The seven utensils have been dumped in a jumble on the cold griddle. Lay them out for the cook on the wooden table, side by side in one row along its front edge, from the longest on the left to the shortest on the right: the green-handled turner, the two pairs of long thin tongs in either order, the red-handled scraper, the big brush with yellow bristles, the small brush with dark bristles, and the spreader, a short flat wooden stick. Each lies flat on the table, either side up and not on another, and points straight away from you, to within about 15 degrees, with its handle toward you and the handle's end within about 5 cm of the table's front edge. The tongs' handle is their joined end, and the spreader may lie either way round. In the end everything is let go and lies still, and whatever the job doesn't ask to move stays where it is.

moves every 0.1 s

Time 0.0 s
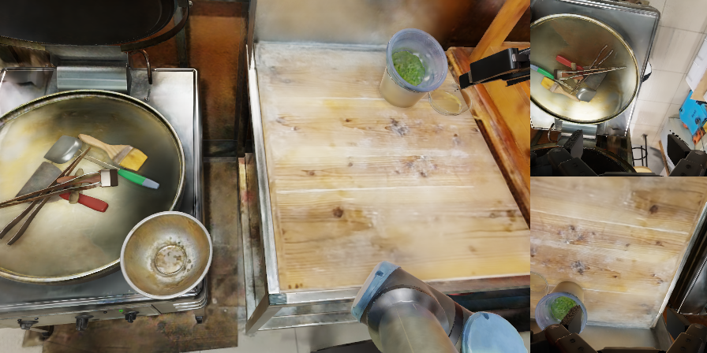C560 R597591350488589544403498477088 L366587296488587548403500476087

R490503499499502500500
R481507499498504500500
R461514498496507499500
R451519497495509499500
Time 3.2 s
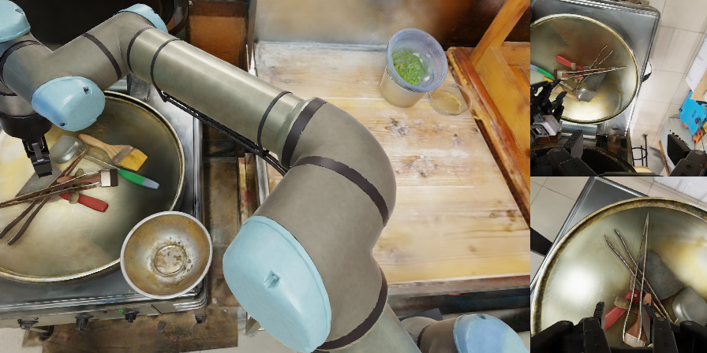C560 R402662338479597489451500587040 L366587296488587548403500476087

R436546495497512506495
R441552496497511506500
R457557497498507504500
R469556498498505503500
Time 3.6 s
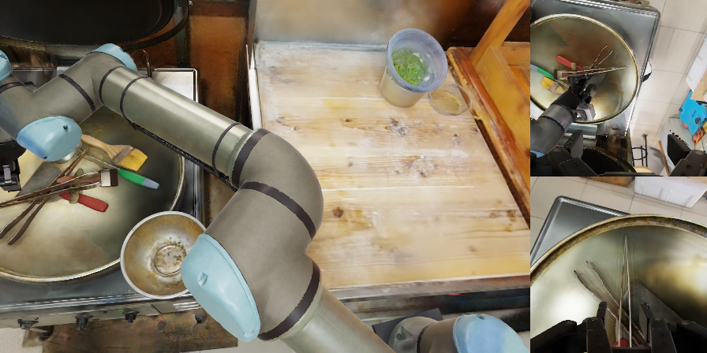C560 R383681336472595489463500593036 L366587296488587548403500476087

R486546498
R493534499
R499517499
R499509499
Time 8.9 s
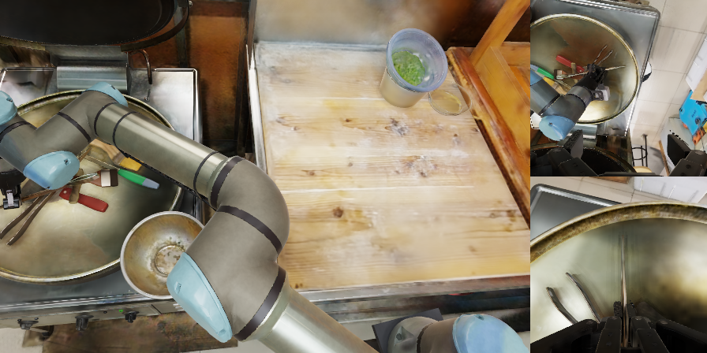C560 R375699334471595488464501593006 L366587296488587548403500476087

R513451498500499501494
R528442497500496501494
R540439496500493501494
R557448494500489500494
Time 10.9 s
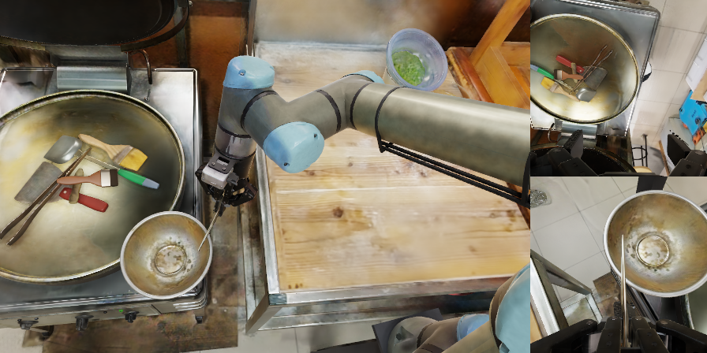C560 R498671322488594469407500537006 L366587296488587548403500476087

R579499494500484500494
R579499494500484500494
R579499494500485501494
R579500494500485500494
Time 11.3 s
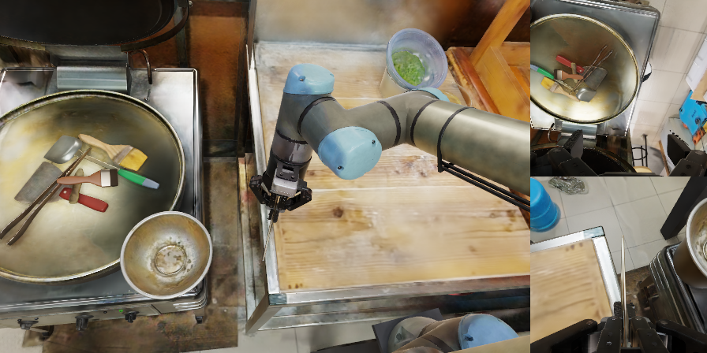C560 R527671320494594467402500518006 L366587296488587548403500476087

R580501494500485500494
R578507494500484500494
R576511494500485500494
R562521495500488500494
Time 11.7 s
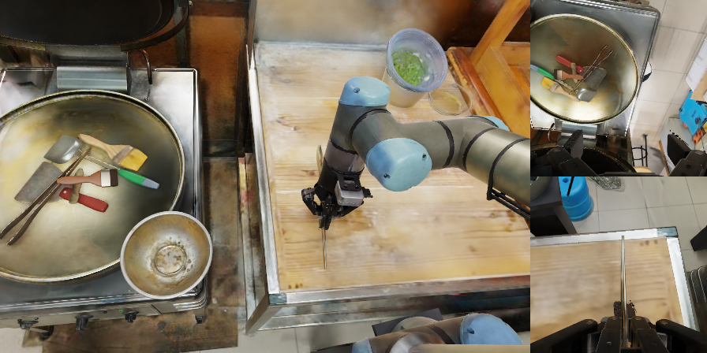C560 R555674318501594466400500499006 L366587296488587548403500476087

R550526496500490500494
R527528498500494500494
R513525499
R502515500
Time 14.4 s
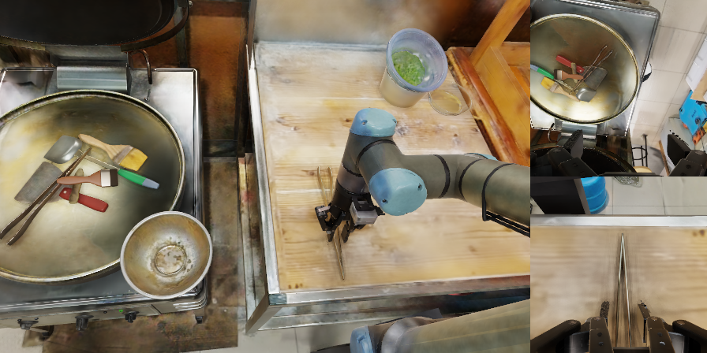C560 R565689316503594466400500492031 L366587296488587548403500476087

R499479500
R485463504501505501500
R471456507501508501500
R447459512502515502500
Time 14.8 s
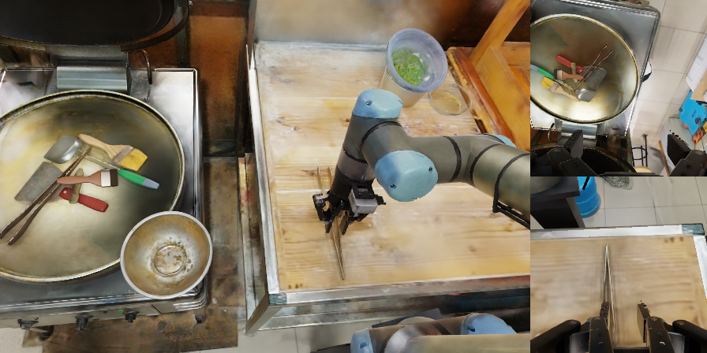C560 R558676318500594466400499499031 L366587296488587548403500476087

R434469514502518502500
R423483516503522502500
R422490517503522502500
R421498518503522502500
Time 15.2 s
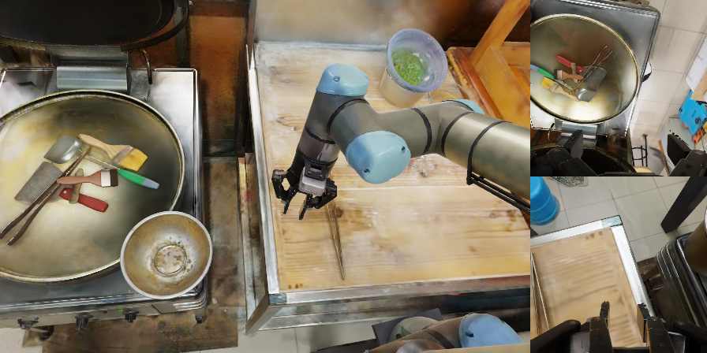C560 R531670324489595471403496525031 L366587296488587548403500476087

R421499518503522502500
R421500518503522502500
R420500517503522501500
R420501517503521501500
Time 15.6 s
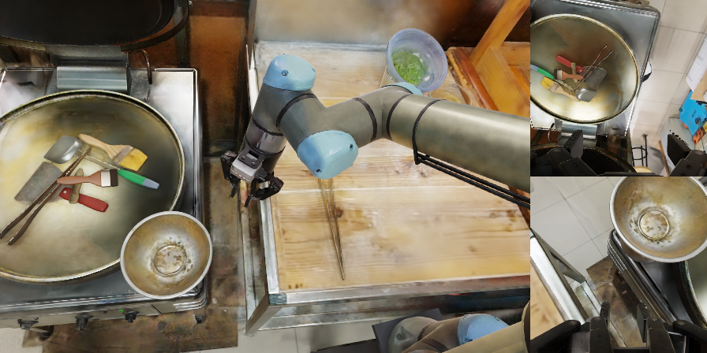C560 R506670330481596478412493547031 L366587296488587548403500476087

R421501517504521501500
R421500518504522501500
R421500518504522500500
R421500518503522499500
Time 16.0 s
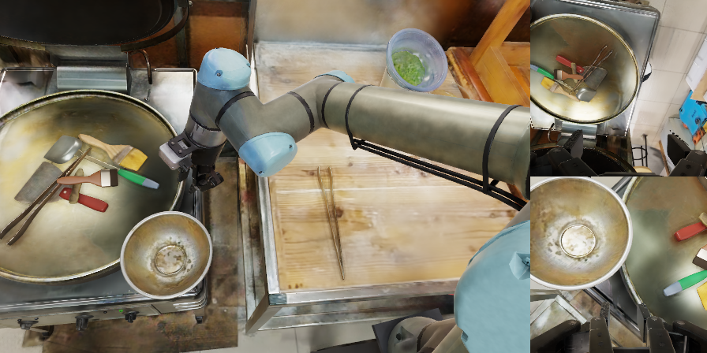C560 R477670336476596489429490569031 L366587296488587548403500476087

R422501518503522499500
R422501518503522500500
R422501518504522500500
R422504517504521499500
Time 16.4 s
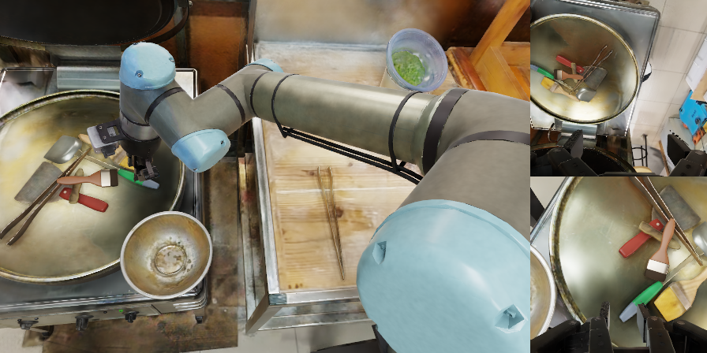C560 R445670344475597502453486587031 L366587296488587548403500476087

R422507517504521498500
R426519516503521498500
R429529516503520498500
R447544512502515499500
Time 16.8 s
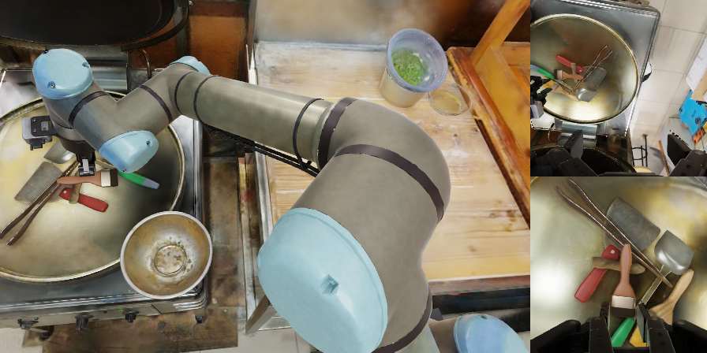C560 R418677350478597512476483596031 L366587296488587548403500476087

R462551508502510499500
R484546503501505500500
R492535501
R500518500
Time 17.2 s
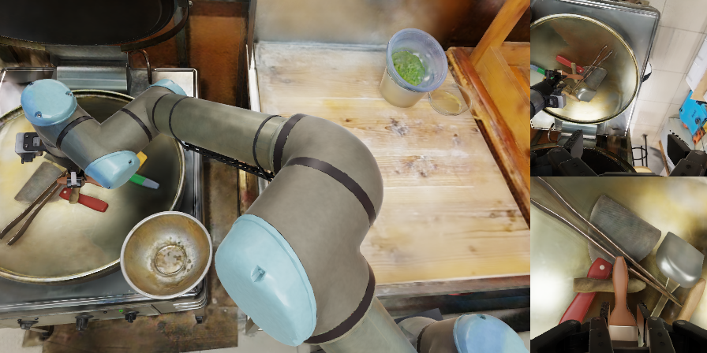C560 R411691351479597515483482597031 L366587296488587548403500476087

R500510500
R501502500
R501502500
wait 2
R498508501499498499500
R495515502499496499500
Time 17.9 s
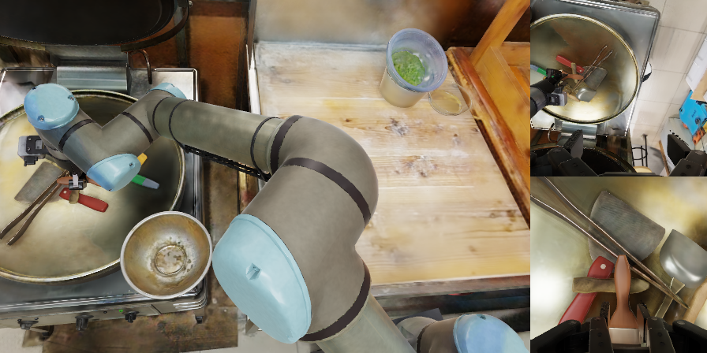C560 R411694351480597514482482597031 L366587296488587548403500476087

R494519503500496499500
R495517503
R496514503
R497511502
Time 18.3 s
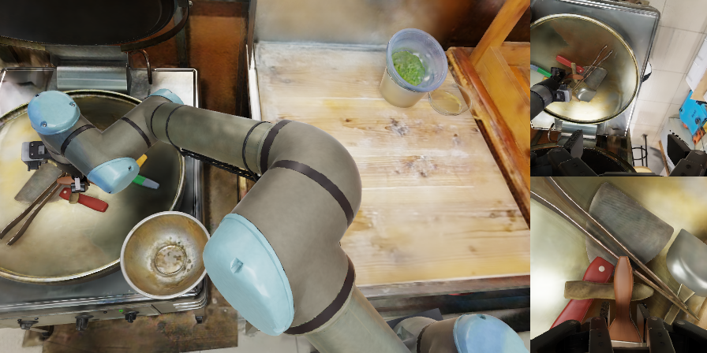C560 R409700352480597513479483596031 L366587296488587548403500476087

R498509501
R498507501
R498505501
R499502500
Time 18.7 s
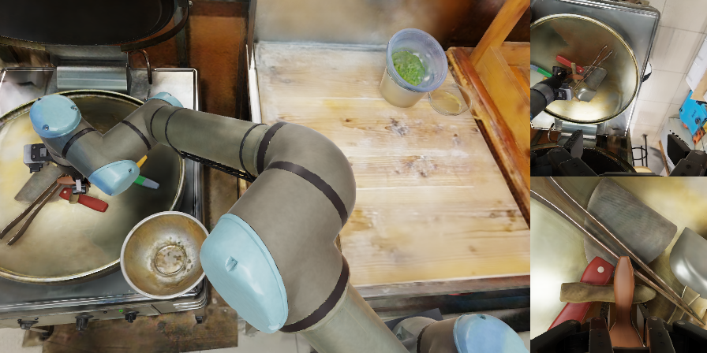C560 R409702353480597513479483596031 L366587296488587548403500476087

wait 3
R499500500
R499501500
R499502500
R500503500
R500503500
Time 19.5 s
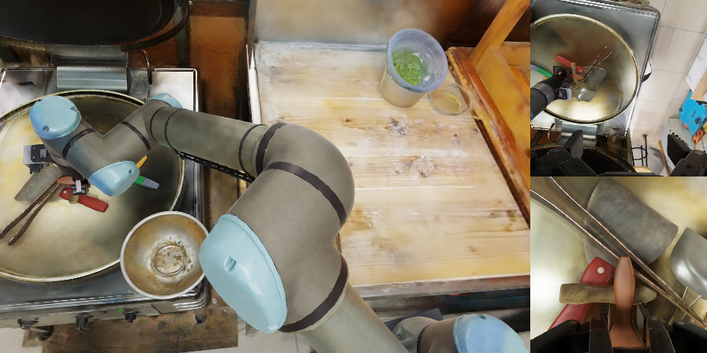C560 R408703353480597514479482596031 L366587296488587548403500476087

R500503500
R500502500
hold
R500500500499500500469
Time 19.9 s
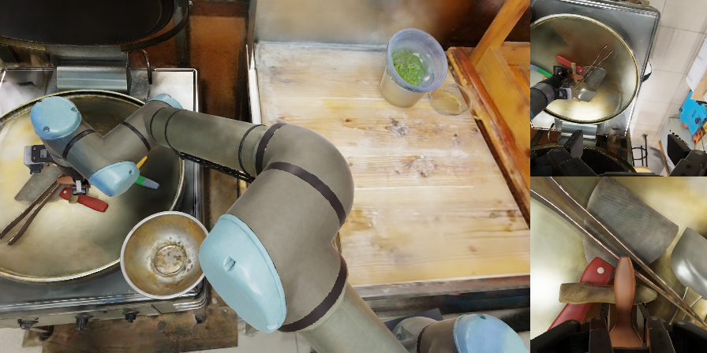C560 R408703353480597514479482596031 L366587296488587548403500476087

R501500500499500500469
R500500500500500500470
R501500501500500500476
R500500500500500500476
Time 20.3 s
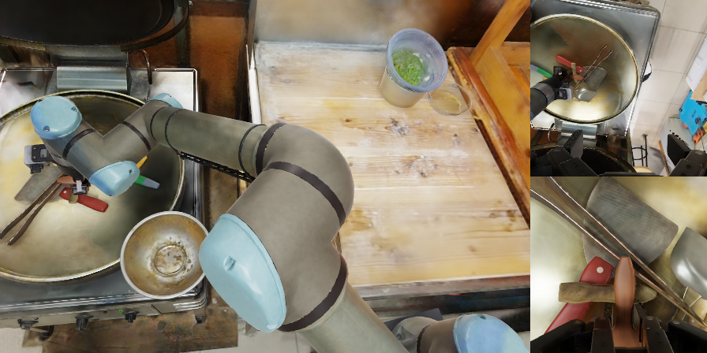C560 R408703353480597513479483596025 L366587296488587548403500476087

R500500499500500500476
hold
hold
hold
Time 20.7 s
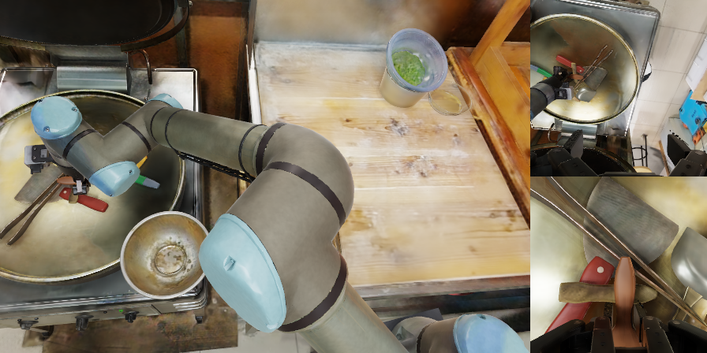C560 R409703353480597513479482596025 L366587296488587548403500476087

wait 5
R500499500
R500498501
R500498501
R500489501
R500479501
R503460501
R506449500500499500490
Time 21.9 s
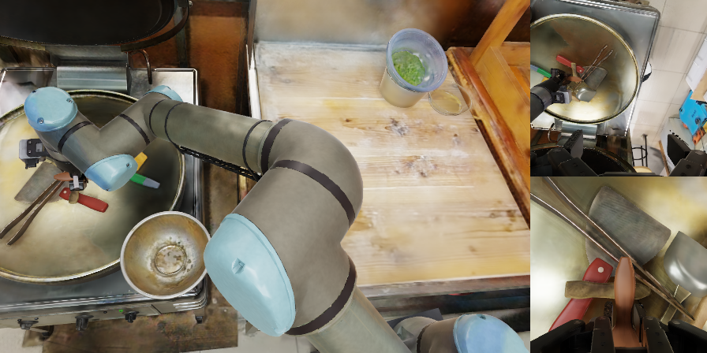C560 R409695352480597513479483596025 L366587296488587548403500476087

R521439498500496500490
R535438496500494499490
R555447494499491499490
R564459492499489499490
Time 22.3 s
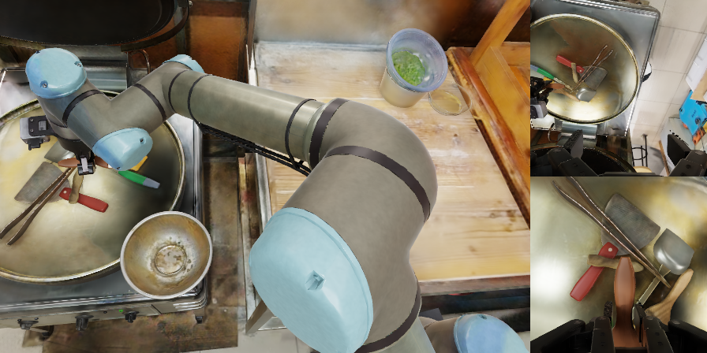C560 R423675350481598511471484594025 L366587296488587548403500476087

R574477490499487499490
R576486490500487499490
R578495490500487498490
R579497490499487498490
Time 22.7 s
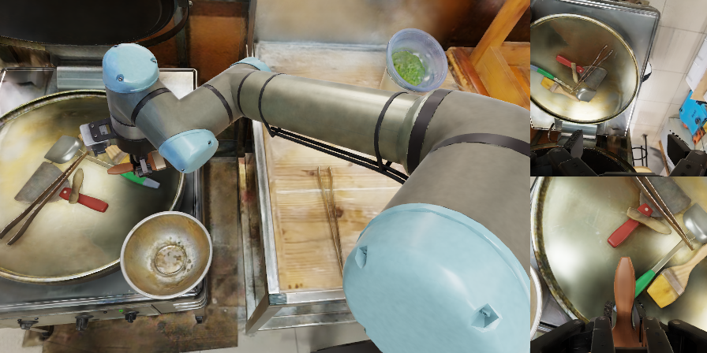C560 R448670347481598507457485589025 L366587296488587548403500476087

R578498489499487498490
R579498490500487498490
R578498489500487498490
R578498490500487498490
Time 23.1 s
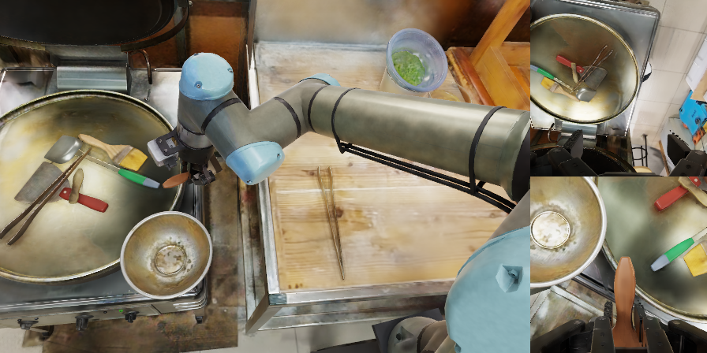C560 R480670342484599503441488580025 L366587296488587548403500476087

R578499489500487499490
R579499489500487498490
R579499489500487498490
R578499490500487498490
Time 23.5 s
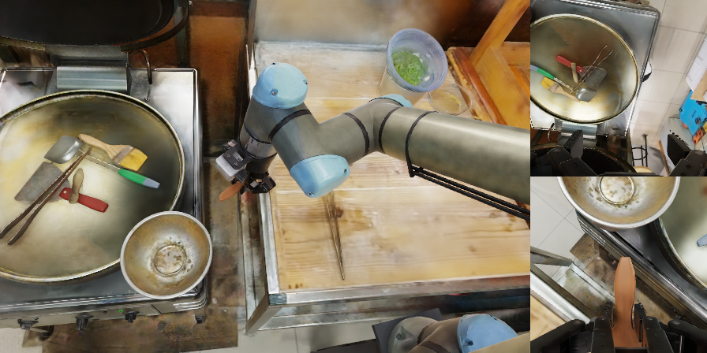C560 R509670337486599500428490569025 L366587296488587548403500476087

R579500490500487498490
R579499490500486498490
R579499489501487498490
R579499489501487498490
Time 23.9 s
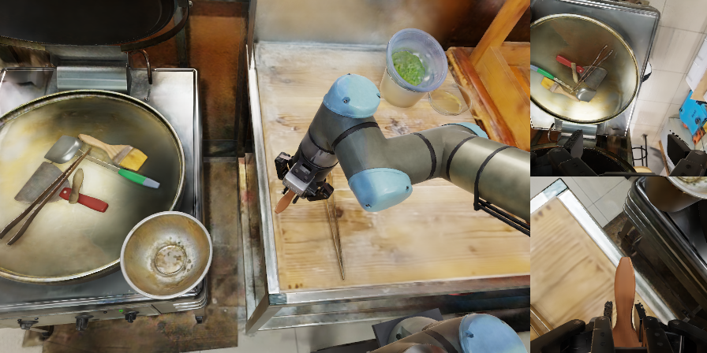C560 R537670333489599498417492556025 L366587296488587548403500476087

R579499489501487498490
R579499490500487498490
R580500489501487498490
R579500489501487498490
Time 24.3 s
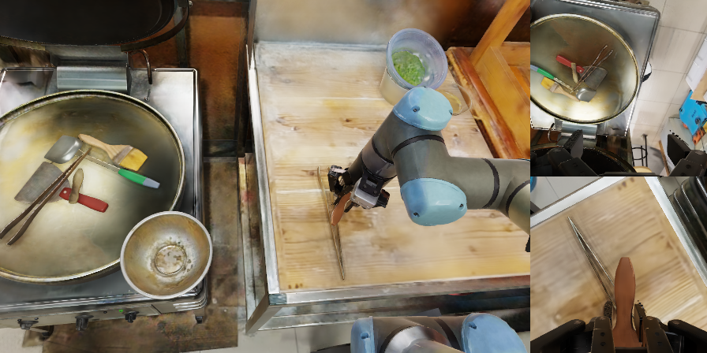C560 R566670329492600497409493541025 L366587296488587548403500476087

R580500489501487498490
R579499489501487498490
R580500489501487498490
R579500489501487498490
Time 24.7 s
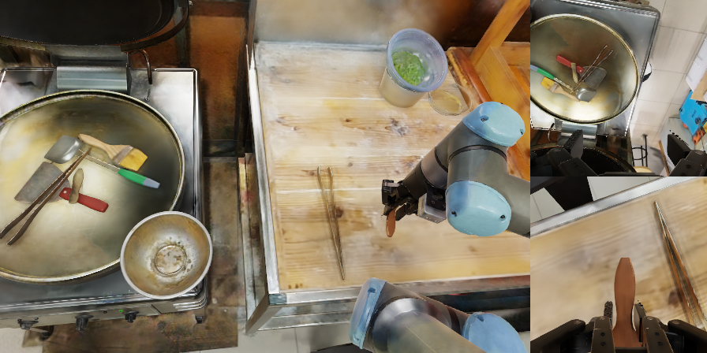C560 R595670325494600497403495526024 L366587296488587548403500476087

R580500489501487498490
R580500488501487498490
R580501488502487498490
R580502488502487498490
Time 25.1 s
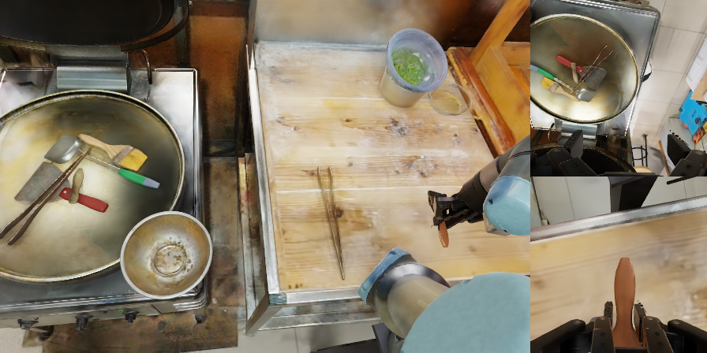C560 R624670321497600498400497509024 L366587296488587548403500476087

R578507488502487498490
R577512489501487498490
R564521491501490498490
R551527493501492499490
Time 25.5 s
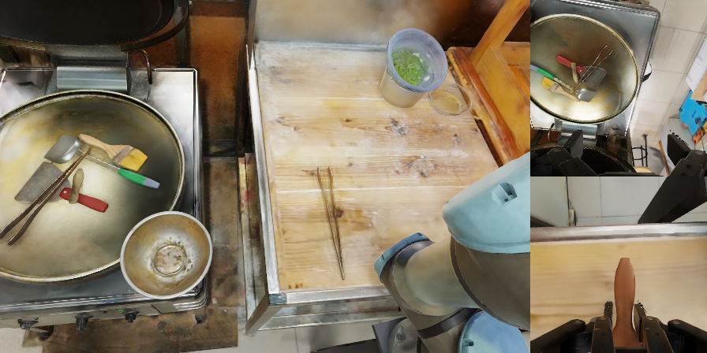C560 R649675317500600500400500495024 L366587296488587548403500476087

R527528496501496499490
R513526498
R502515500
R502507500
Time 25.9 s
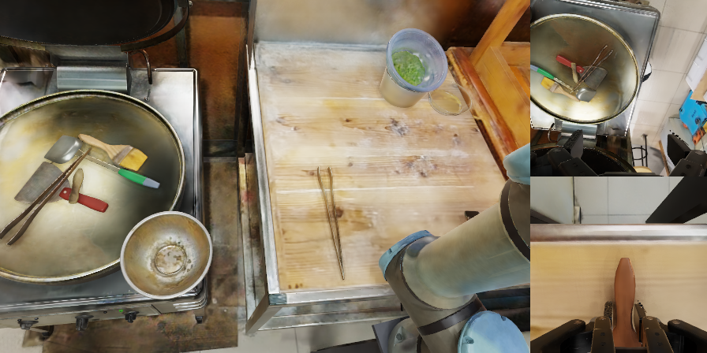C560 R654683316500600500400500492024 L366587296488587548403500476087

hold
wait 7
R500505499
R500511498
R499514498
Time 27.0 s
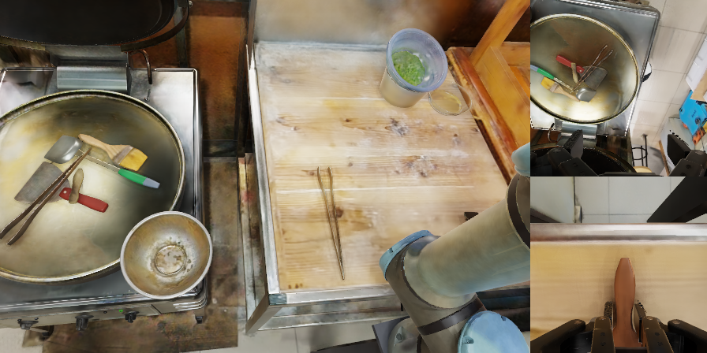C560 R655685316501600500400501492024 L366587296488587548403500476087

R499513498
R499510499
R499509499
R499506500
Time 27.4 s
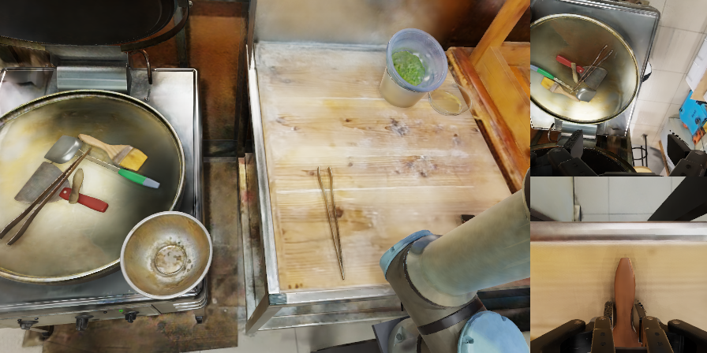C560 R655689316501600500400501492024 L366587296488587548403500476087

R499503499
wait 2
R498501500
R498501500
hold
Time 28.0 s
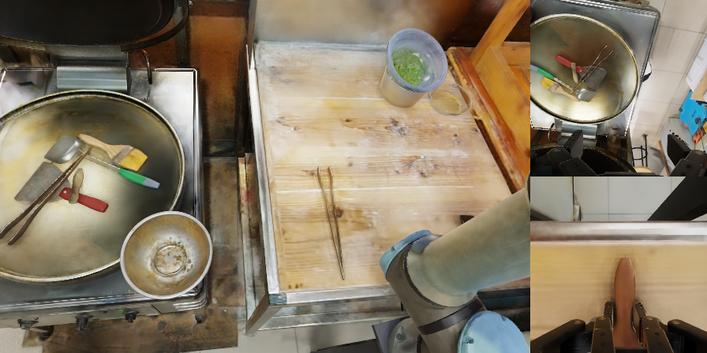C560 R655689316500600500400500492024 L366587296488587548403500476087

hold
R500500500500499500515
R500500500500499500515
R500500500500499500515
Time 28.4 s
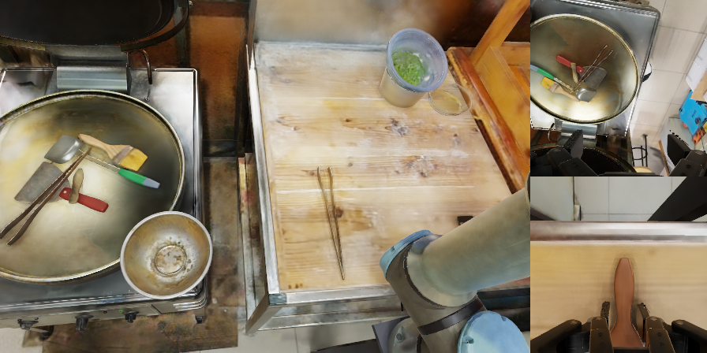C560 R655689316500600500400500491035 L366587296488587548403500476087

R500500500500500500509
hold
hold
R499490500
R499479500
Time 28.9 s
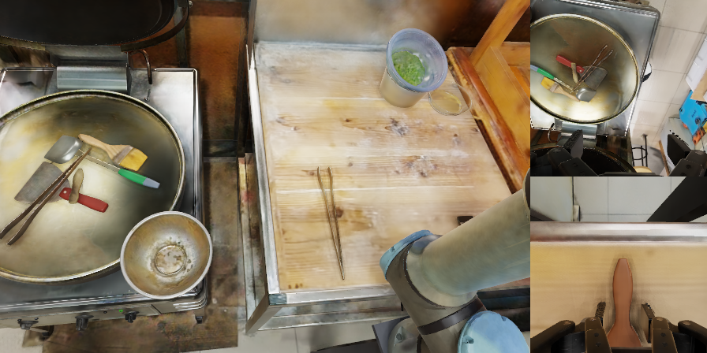C560 R654688315500600500400500491039 L366587296488587548403500476087

R487463502500496500500
R476456504499493500500
R453459507499486499500
R440468509500482499500
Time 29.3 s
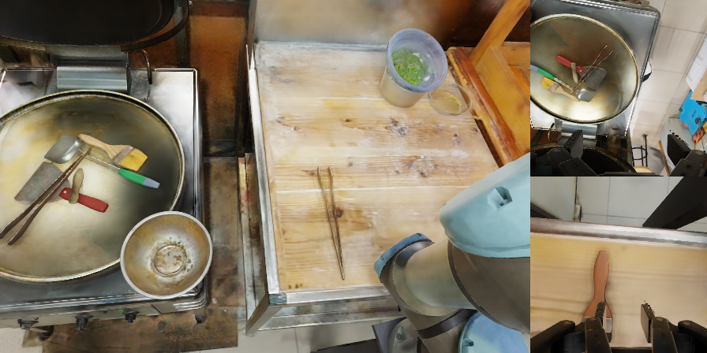C560 R643674317500600499402500480039 L366587296488587548403500476087

R427482509500479499500
R425489509500479499500
R423496509499478499500
R424498509500478499500
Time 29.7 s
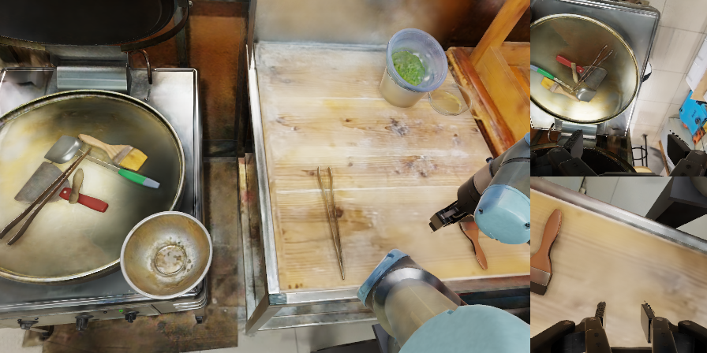C560 R619670320501600500409501458039 L366587296488587548403500476087

R424500509500478499500
R424500509500479498500
R424500510500478498500
R424499511500478499500
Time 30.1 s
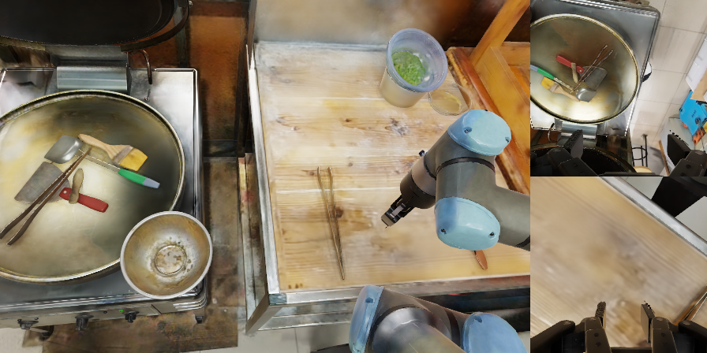C560 R588670324503600500427502432039 L366587296488587548403500476087

R424499511500478499500
R424499511500478499500
R424499510501478499500
R424499511501478499500
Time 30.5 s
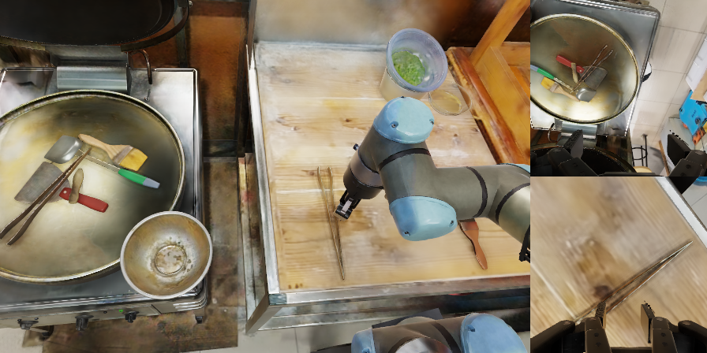C560 R560670328504600501449503414039 L366587296488587548403500476087

R424499511501479499500
R424500511501479499500
R423499510501478499500
R423499511501478499500
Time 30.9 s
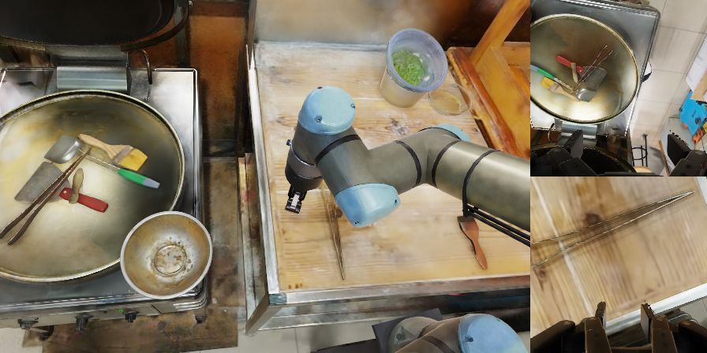C560 R532670331504600504474505404039 L366587296488587548403500476087

R423499511501478499500
R424500511501478499500
R423500510501478499500
R424500510501478499500
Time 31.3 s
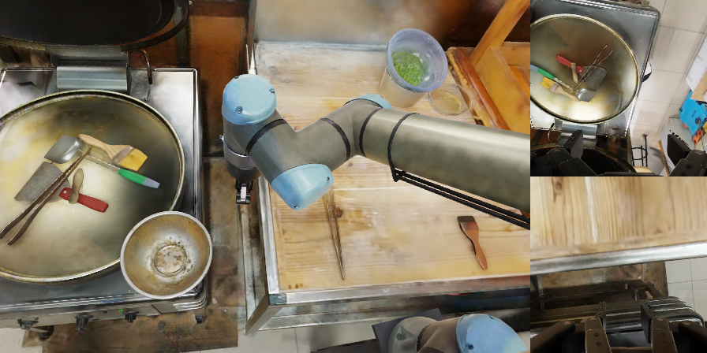C560 R504670335504600506501506400039 L366587296488587548403500476087

R423500510501478499495
R424500511501478499495
R423500511501478499495
R424500511501478499500
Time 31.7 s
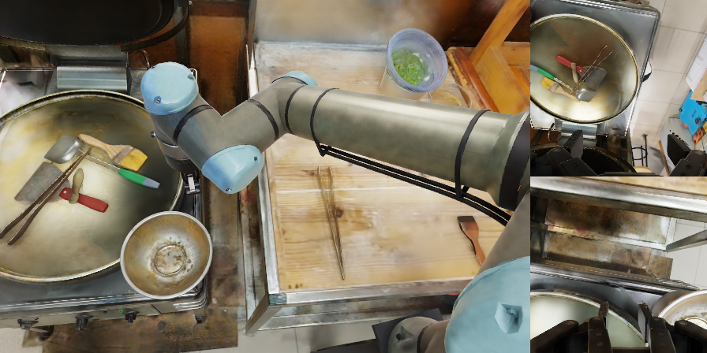C560 R476670339503600508529507404034 L366587296488587548403500476087

R424500510501478500500
R423500510501478500500
R423500510501478500500
R423500510501478500500
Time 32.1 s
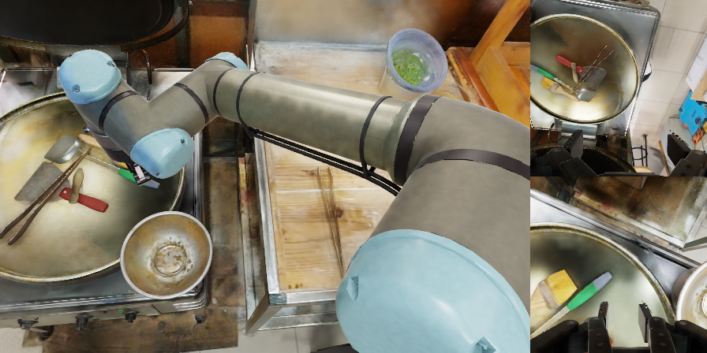C560 R448669342501600510554508416034 L366587296488587548403500476087

R424501510501478500500
R423501510501478500500
R423506510502478500500
R424510510502479500500
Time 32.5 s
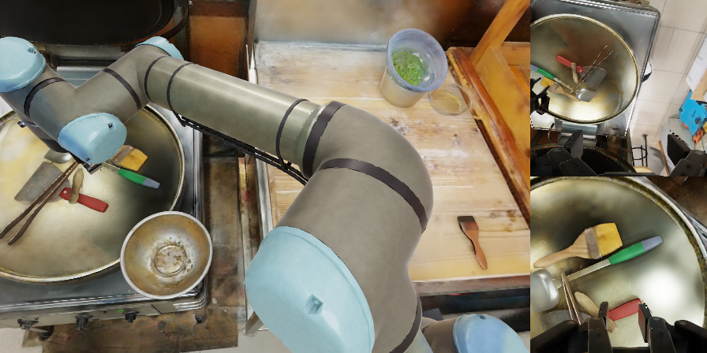C560 R420670346497599511575509434034 L366587296488587548403500476087

R429524510501480500500
R433533510501482500500
R450546507500487500500
R464550505501491500500
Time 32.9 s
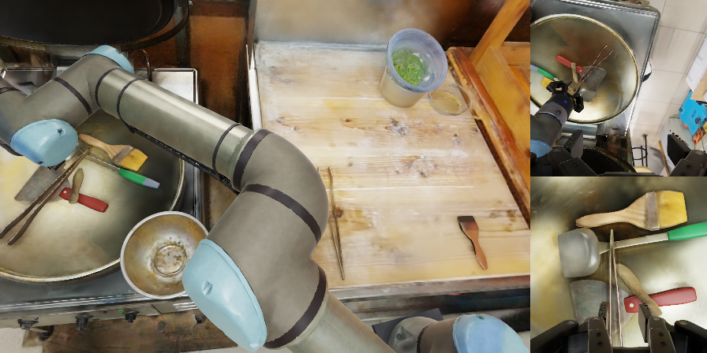C560 R398683349495599512586510451034 L366587296488587548403500476087

R484544503500496499500
R491532502
R498516501
R499507501
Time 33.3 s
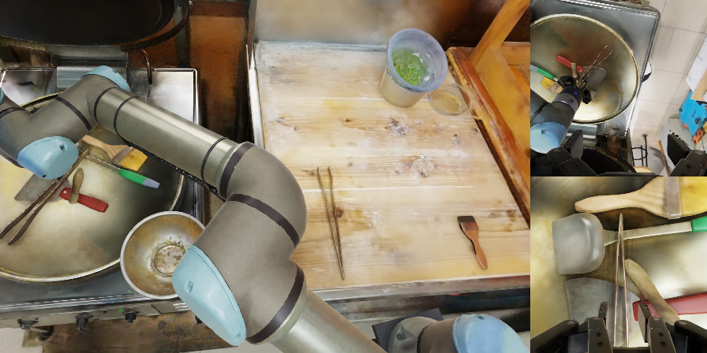C560 R394693349495599511588510453034 L366587296488587548403500476087

hold
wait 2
R495502493
R491504486
R486508479500499500500
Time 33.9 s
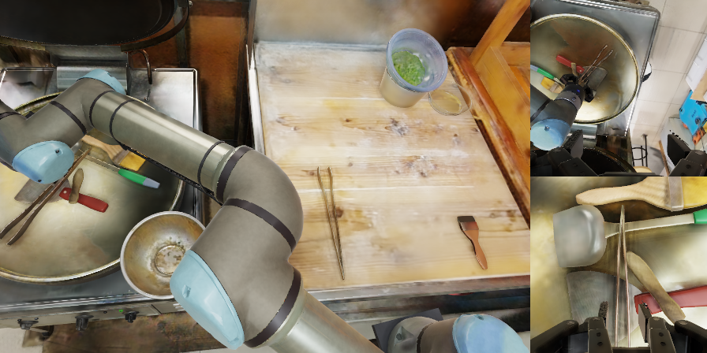C560 R392694347495599512588510453034 L366587296488587548403500476087

R486510479
R490514486
R495516495
R499515501
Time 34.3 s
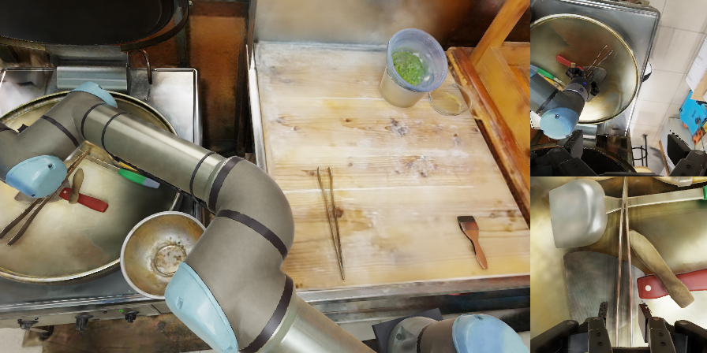C560 R389699342495599511588510454034 L366587296488587548403500476087

R499513502
R500510502
R500510501
R500505501
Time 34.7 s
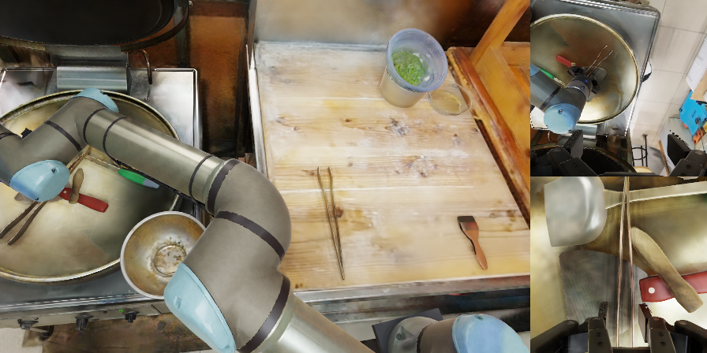C560 R389702342495599511588510454034 L366587296488587548403500476087

R501503501
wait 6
R499500501
R499501500
R499501500
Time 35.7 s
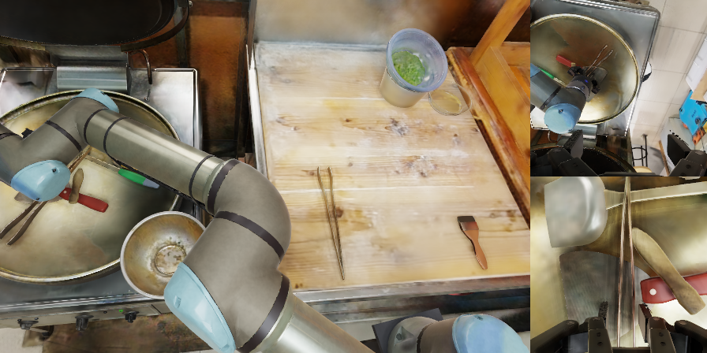C560 R389703343495599512588510454034 L366587296488587548403500476087

R501505499
R501505500
R501505499
R500504500
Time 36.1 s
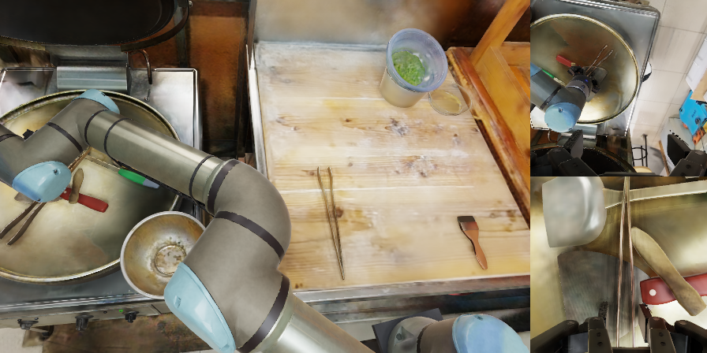C560 R389703343495599512588510454034 L366587296488587548403500476087

R500505500
R500503500
R501502499
R500501499500500500466
